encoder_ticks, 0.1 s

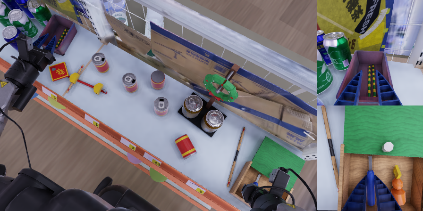R joints 26 -157 -1 -136 -48 12 16, 331 -293 26, 34 1 -94, 2 -100 -1, 14. L joints 18 53 23 -85 -48 -11 -13, 418 631 62, 96 21 -19, 21 -98 1, 27. Camera 201 4 843, 25 15 -96, 52 -85 0
2342,256,2032,497,1499,2181,2234,14,2257,2652,2313,1084,1504,1922,1902,27

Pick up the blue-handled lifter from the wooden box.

2289,211,2077,492,1475,2132,2230,0,2257,2652,2313,1084,1504,1922,1902,28
